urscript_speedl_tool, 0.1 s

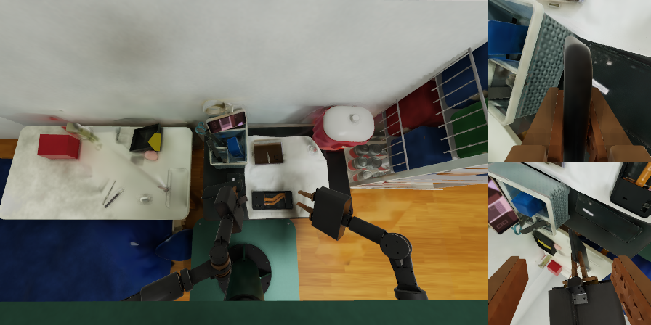R 197 695 21, -66 63 42, 2 58 -82, 40. L -36 785 55, 12 73 67, 35 60 -72, 8. Base. Head 0 78. Camera 920, 0 98 21, 100 0 0

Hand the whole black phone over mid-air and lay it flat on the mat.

speedl(in_tool([0.000, 0.000, 0.000, 0.00, 0.00, 0.00]), a=5) # right
rq_move(112) # right
speedl(in_tool([0.224, 0.056, -0.024, -0.42, 0.99, 0.45]), a=5) # left
rq_move(255) # left
set_base([0.000, 0.000, 0.00])
set_head([0.00, 0.00])
